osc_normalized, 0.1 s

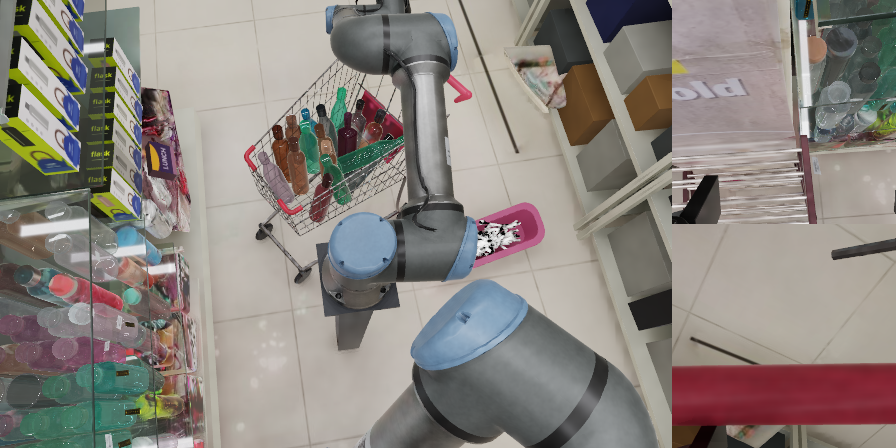R -300 -1107 -233, -32 -19 -93, 54 -84 -1, 87. L 371 303 436, 48 0 -88, -3 -100 -2, 88. Camera 78 -1 1015, -5 -35 -94, -99 13 0

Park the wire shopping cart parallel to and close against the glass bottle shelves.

[0.013, 0.003, -0.001, -0.003, -0.002, 0.002, -1.00, 0.000, 0.000, 0.000, 0.000, 0.000, 0.000, -1.00]
